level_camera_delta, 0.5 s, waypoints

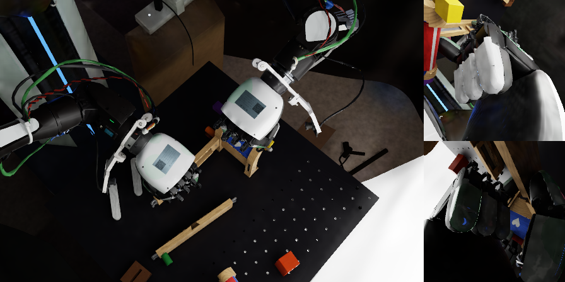R -68 861 300, 44 85 28, -71 15 69, 9, tips 38 89 68, 39 54 71, 24 75 5, 40 72 -8, 55 70 -19. L 64 793 379, -26 94 22, -68 -2 -73, 16, tips 18 -93 80, 18 -50 81, 14 -73 18, 31 -73 7, 48 -74 -3. Camera 913, 0 91 41, 100 0 0

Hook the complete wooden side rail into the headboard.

R500505500500500501491t500500500i500500500m500500500 L499503501502501499484t500500500m500500500r500500500
